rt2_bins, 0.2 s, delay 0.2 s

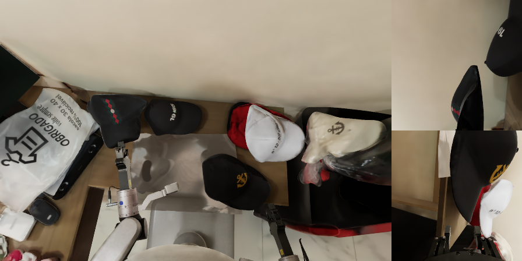R 181 -252 44, 90 24 -35, 34 9 93, 39. L 334 242 154, 96 25 14, 12 9 -99, 2. Camera 190 2 818, 30 2 -95, 9 -100 1

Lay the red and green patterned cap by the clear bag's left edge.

0 128 128 128 128 128 128 108 92 127 116 128 138 95 255
